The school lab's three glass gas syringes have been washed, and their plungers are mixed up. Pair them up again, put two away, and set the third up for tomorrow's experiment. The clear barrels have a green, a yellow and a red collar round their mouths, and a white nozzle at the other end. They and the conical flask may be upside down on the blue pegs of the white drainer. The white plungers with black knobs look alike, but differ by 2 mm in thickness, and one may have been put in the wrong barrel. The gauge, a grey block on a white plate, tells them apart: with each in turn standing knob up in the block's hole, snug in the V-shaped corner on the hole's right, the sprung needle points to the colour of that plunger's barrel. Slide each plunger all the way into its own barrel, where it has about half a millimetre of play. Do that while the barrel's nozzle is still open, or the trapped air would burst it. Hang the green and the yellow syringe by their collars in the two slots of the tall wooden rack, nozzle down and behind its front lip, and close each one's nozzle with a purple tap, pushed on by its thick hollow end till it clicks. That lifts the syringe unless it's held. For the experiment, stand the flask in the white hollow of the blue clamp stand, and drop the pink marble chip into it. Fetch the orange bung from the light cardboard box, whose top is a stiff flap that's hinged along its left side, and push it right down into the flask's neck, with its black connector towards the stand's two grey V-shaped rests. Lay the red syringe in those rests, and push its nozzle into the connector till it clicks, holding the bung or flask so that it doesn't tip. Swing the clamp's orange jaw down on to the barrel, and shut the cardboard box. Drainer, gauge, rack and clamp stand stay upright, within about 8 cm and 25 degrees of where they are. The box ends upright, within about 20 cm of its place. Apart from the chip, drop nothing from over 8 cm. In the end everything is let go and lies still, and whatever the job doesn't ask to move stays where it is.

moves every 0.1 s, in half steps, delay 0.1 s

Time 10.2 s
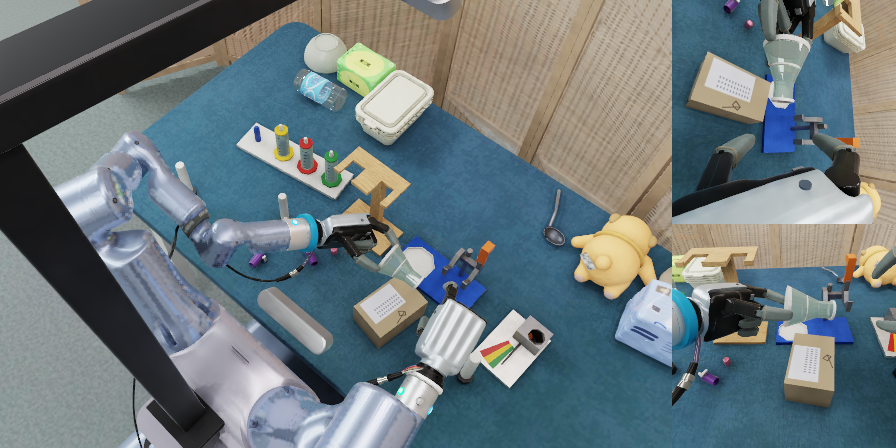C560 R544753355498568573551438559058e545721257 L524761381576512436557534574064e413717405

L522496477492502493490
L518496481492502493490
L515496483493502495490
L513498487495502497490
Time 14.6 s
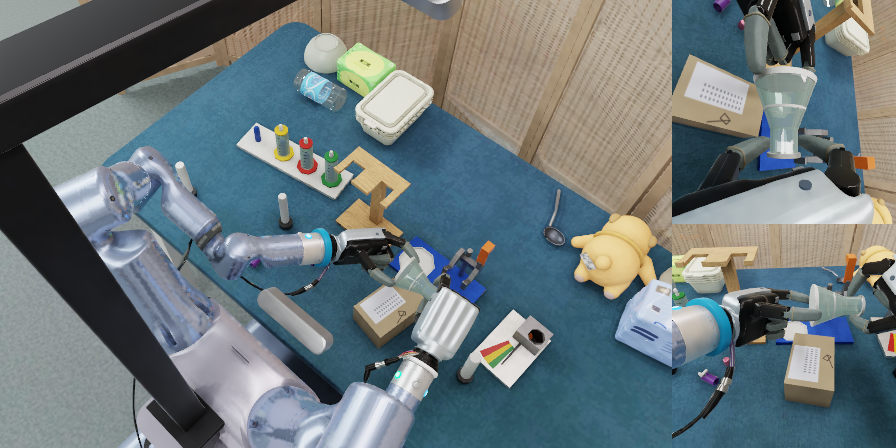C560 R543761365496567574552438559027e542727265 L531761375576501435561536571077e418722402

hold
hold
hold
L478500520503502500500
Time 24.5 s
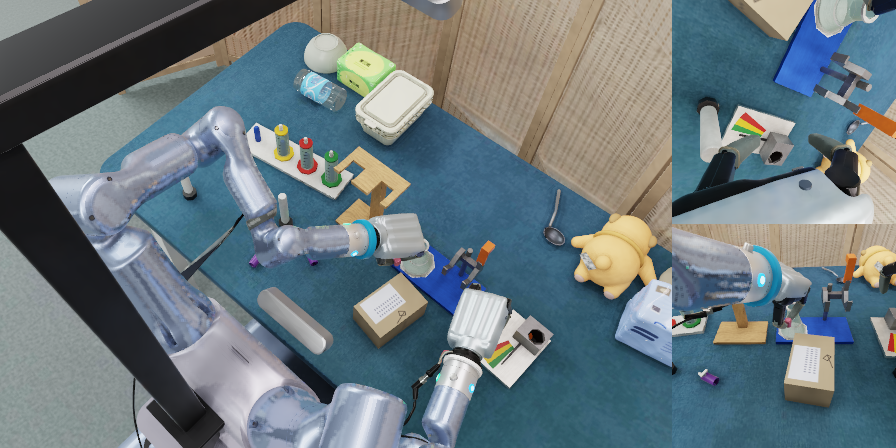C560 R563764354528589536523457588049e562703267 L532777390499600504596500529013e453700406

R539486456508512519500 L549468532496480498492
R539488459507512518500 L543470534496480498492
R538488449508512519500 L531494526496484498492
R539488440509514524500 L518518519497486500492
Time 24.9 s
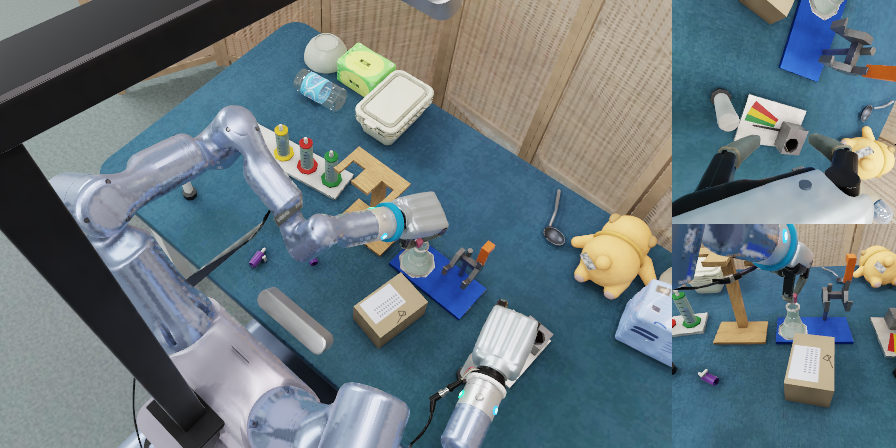C560 R571762346516590540537457582049e563697261 L541771397500600502590499543013e459697403

R530492455504512515500 L507522505496492501492
R523492456504510515500 L502510496
R518492452508512519500 L500504497
R522494451504512515500 L499504498
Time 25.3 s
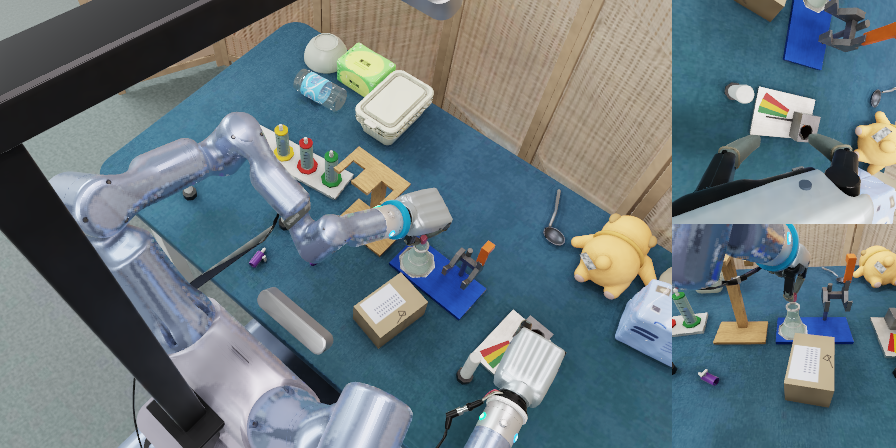C560 R576760336506589544550459576049e562692254 L543774399500600500588500547013e460698401

R511494473503506507500
R510496477502504506500 L497502497
R505496475505506509500
R509498472503506507500
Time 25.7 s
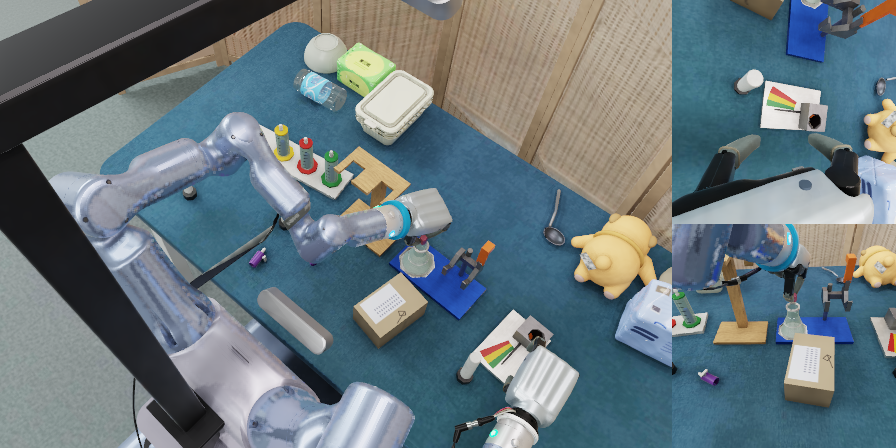C560 R579759330501588547558461572049e561688250 L543774399500600500588500547013e460698401

R505496478502504506500
R506496482501504504500
R504496486
R504498486501502504500
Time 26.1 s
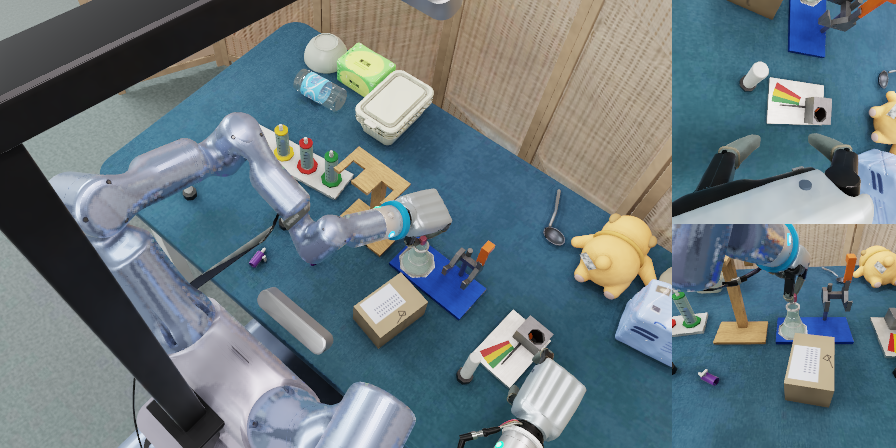C560 R580759326499587549562462569049e560687248 L543774399500600500588500547013e460698401

R503498485502504506500
R503498485
R502498490
R502498496
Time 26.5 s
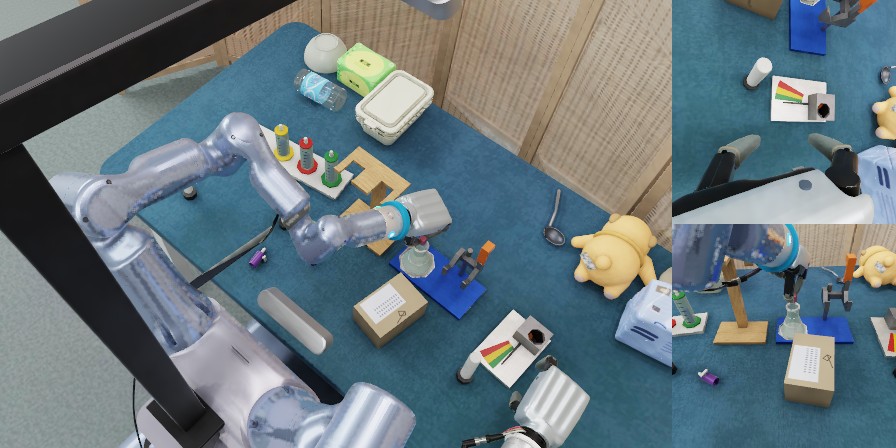C560 R580759323497587549564464568049e560686247 L543774399500600500588500547013e460698401

hold
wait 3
L501506502
L501512502
L500514500
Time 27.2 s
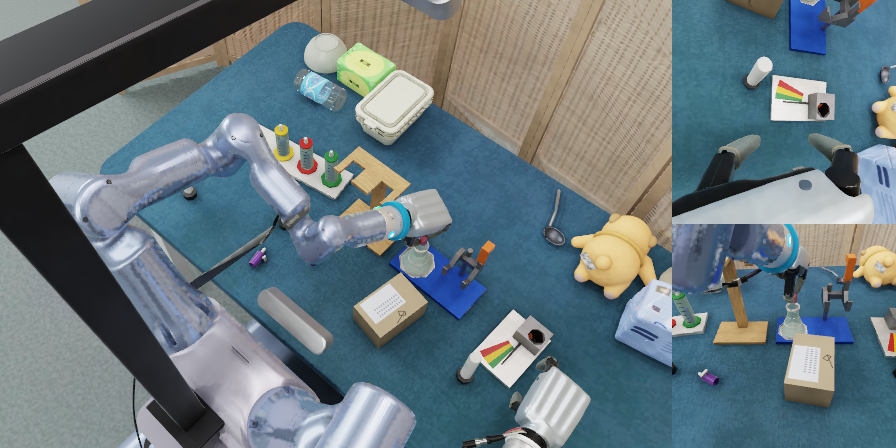C560 R580759323497587550564464568049e560685247 L543775399500600500588500548013e460699401

L500514500
L501510502
L501504502
hold
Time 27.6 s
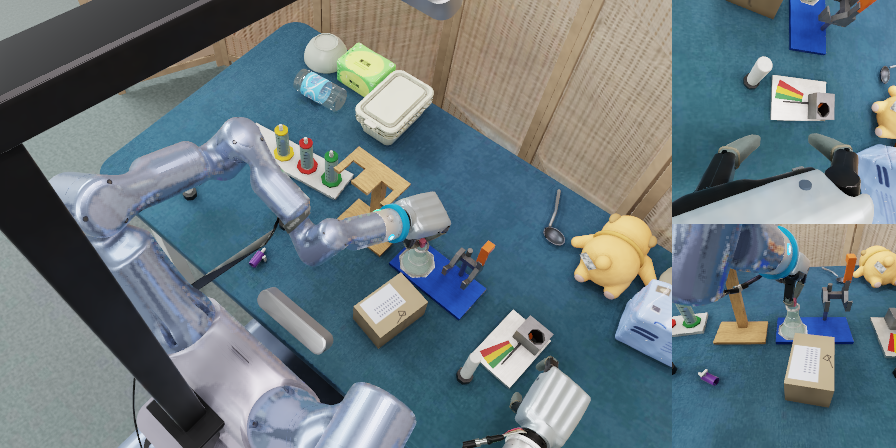C560 R580759323497587550564464568049e560685247 L543777399500600500588500548013e460700400

hold
hold
R477500500500492487540 L500500500500500500528
R453498502500482474540 L500500500500500500528
R438502503500480472524 L500500500500500500515
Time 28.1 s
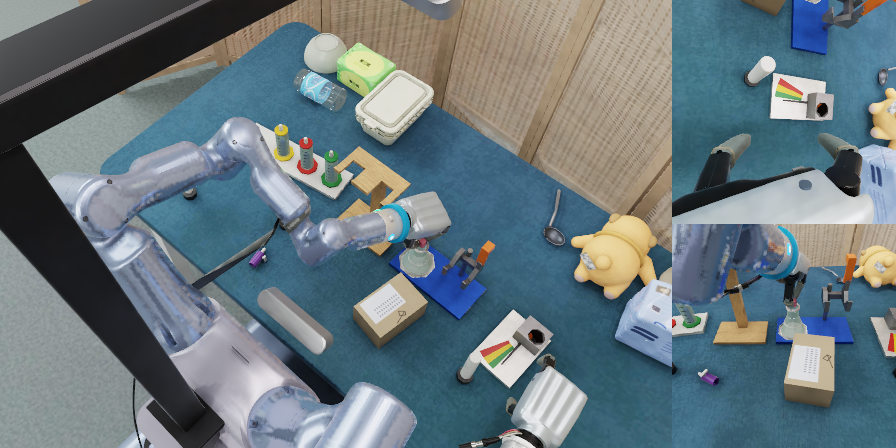C560 R578758323502587549558459570077e559687246 L543777399500600500588500547020e460700400

R441502504499480470510 L500500500500500500506
R441504507499480470506 L500474500500502500500
R442506508499480470500 L502448499500506500500
R441508509500480472500 L503456497502520499500
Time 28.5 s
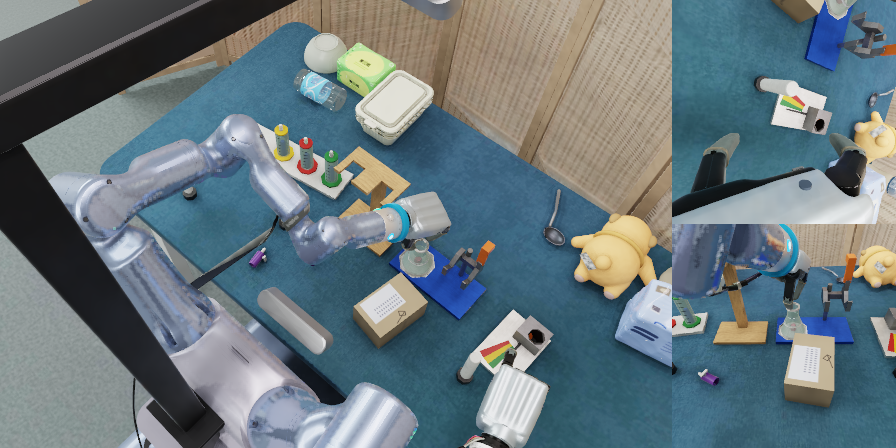C560 R566759323515586548536450579091e556695245 L543774398500600499589501546028e459698402

R442510511500480469500 L501482492501534502500
R444512514500480469500 L495502484501538504500
R443514515499480470500 L494504479501538502500
R444516517499482470500 L487506474500540500500
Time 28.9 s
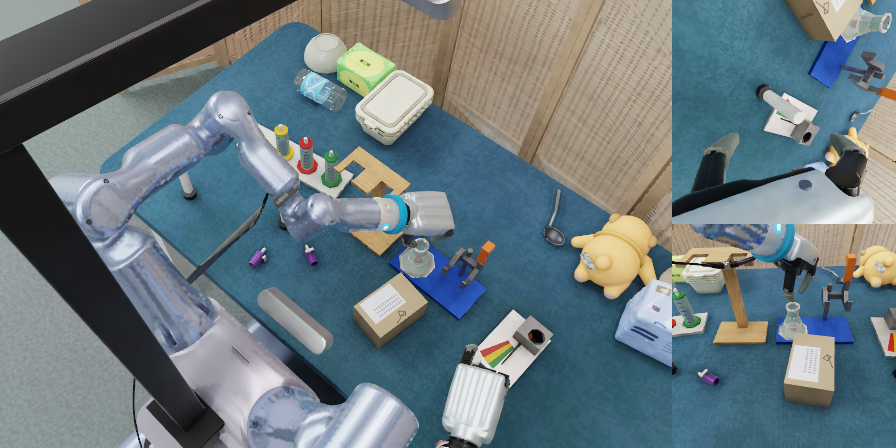C560 R555761325528582551511445583091e553703246 L543771395499600500597501524028e455692408

R445518518499482470500 L480506475500540500500
R446520523498482468500 L474502475503538500500
R446522526498482468500 L472500471503538500500
R444526530498480468500 L469496471502540499500
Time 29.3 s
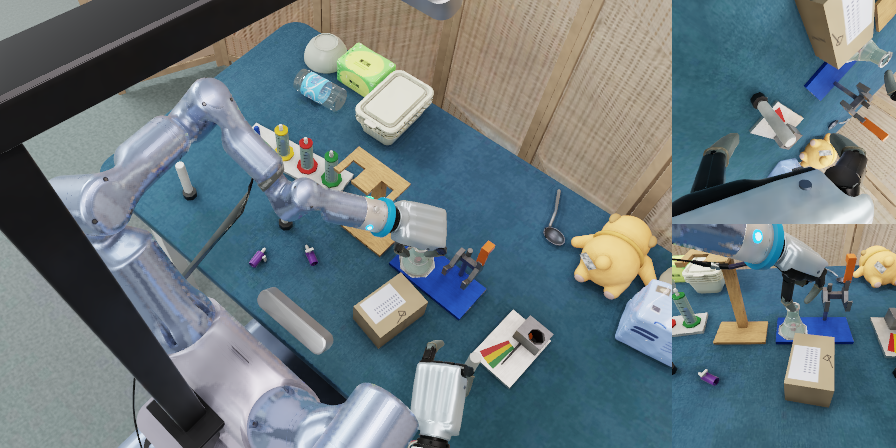C560 R545765329541574553487447584091e550710248 L539772388499600501600501495028e447691413

R443528531498480468500 L469494474502540499500
R441530535498482468500 L469492471502540499500
R439532536496484470500 L470490470503538497500
R460520524497490484500 L483494485502522499500
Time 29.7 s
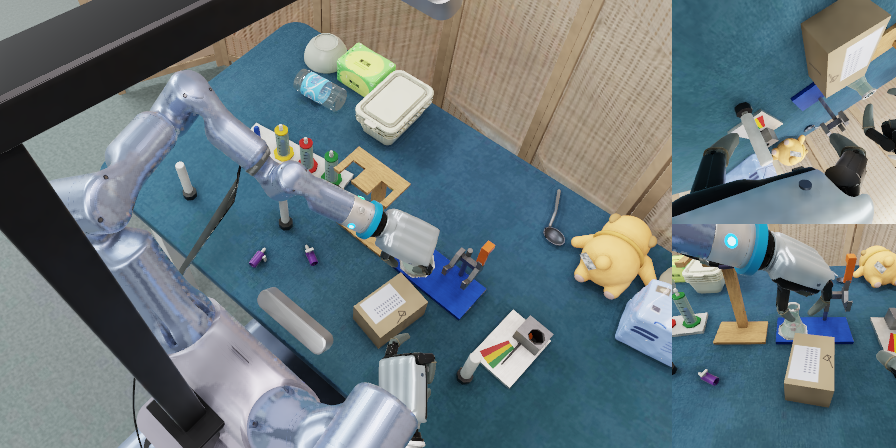C560 R534770335551564558464455582092e547717253 L532771381500600502594501467028e439691416

R460520524497490484500 L486496486502522499500
R454528532496486473500 L482494478503530497500
R457522527496488483500 L485496479500522497500
R460522527498490481500e483518511 L490500478500522497500
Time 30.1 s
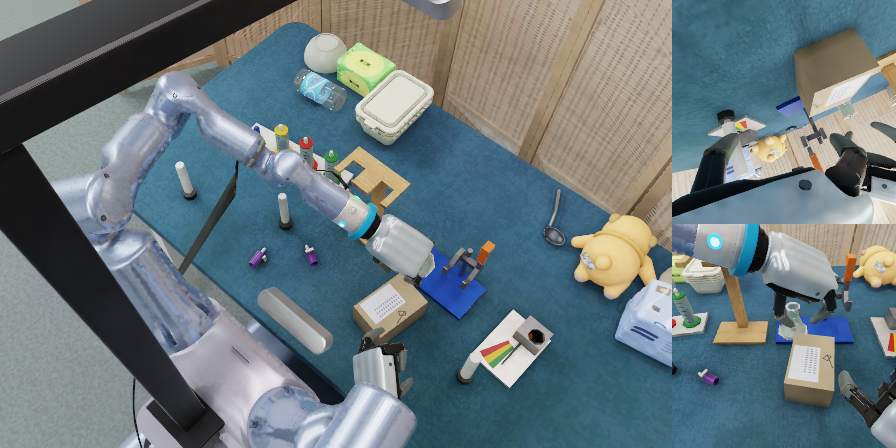C560 R526775339556557560452463580092e545721256 L529770378501600503587500451028e435693417

R451528535496488473500 L489502473503530497500
R460522527496490480500 L491502476502524499500
R461520529498490481500 L498506478500524497500
R460524533496488475500 L499510480502528496500
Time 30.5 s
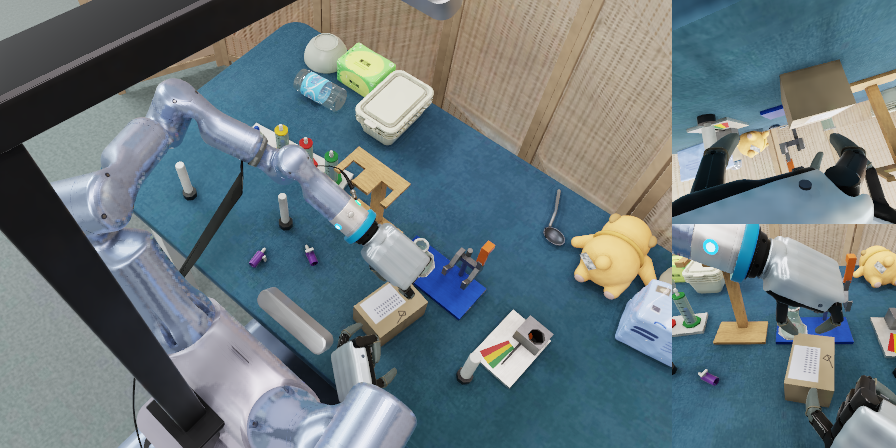C560 R518780345560549563440475576092e542725260 L527771373504600504576500435028e434697416

R463520527496490483500 L496508480502522499500
R473516524496492483500 L500514487502518499500
R477514526496490480500 L505520493502514499500
R478514523496490483500 L502522493500512500500
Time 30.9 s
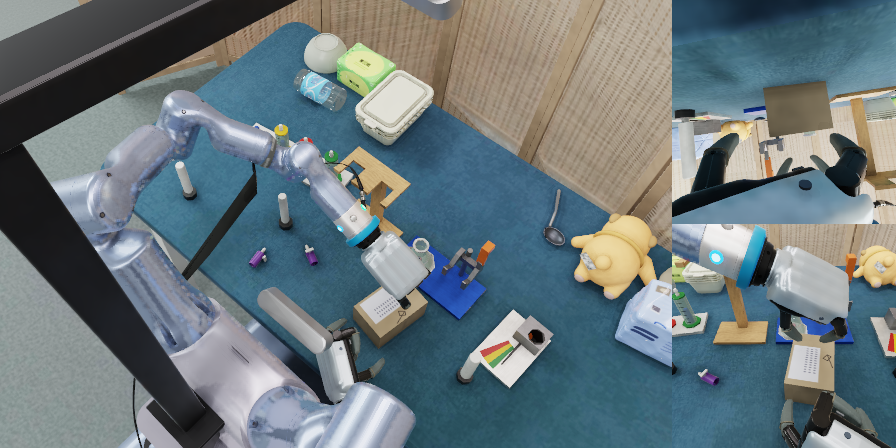C560 R511784350563541566432487572092e541727263 L527774370506600506565500424028e437701413

R484510518497494487500 L504514492499510498500
R494508515498496491500 L503506495
R503504516498498494500
R507506515498498494500 L502496499
